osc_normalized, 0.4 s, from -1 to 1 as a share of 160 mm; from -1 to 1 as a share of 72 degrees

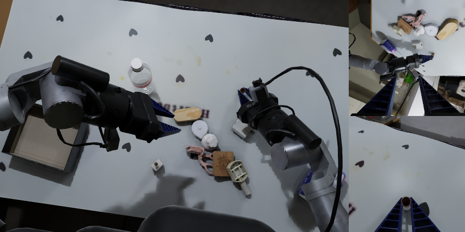R 472 -142 36, 67 49 -56, 59 -80 0, 16. L 302 44 255, 0 -71 -71, 77 45 -45, 44. Camera 179 21 1018, 18 3 -98, 16 -99 0

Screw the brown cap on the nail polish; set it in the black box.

[-0.073, -0.015, 0.403, 0.040, 0.039, -0.018, 1.00, 0.000, 0.000, 0.000, 0.000, 0.000, 0.000, 0.15]
